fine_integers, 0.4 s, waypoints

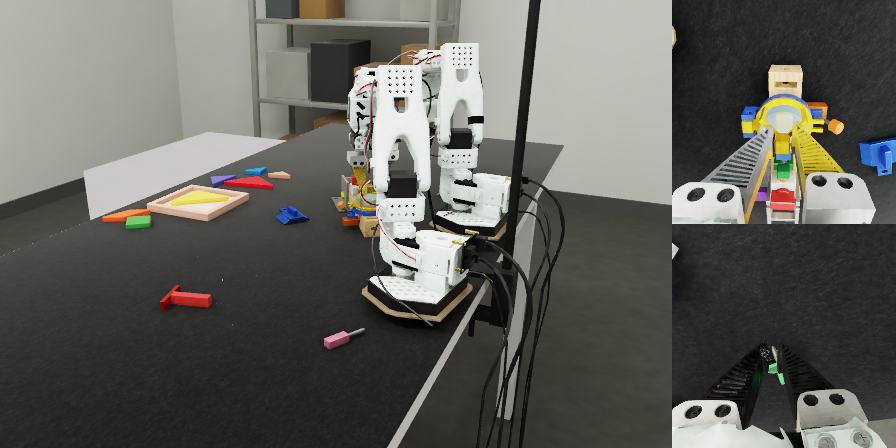R 121 -312 75, 2 0 -100, -15 -99 0, 0. L 140 -78 72, 4 -4 -100, 81 59 1, 9. Camera -224 738 340, 42 -84 -35, -89 -45 0
12110,-31186,7456,-31320,2297,-262,0,14025,-7823,7185,13978,27582,-236,910

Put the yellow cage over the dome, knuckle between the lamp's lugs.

12108,-31176,7447,-31313,2293,-252,0,14042,-7637,6803,13985,27596,-222,0
